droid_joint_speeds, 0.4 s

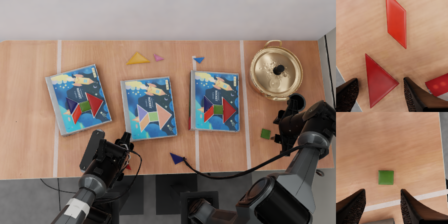R joints -44 103 -71 0 66 60, 242 -377 77, -2 1 -100, -97 23 2, 44. L joints -25 77 -28 1 47 -97, 153 92 13, -2 1 -100, 95 -31 -2, 59. Camera 146 5 853, 19 -7 -98, 1 -100 7

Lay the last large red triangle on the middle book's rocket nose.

[0.00, 0.00, 0.00, 0.00, 0.00, 0.00, 0.55, -0.01, -0.01, 0.00, 0.01, 0.00, -0.01, 0.67]
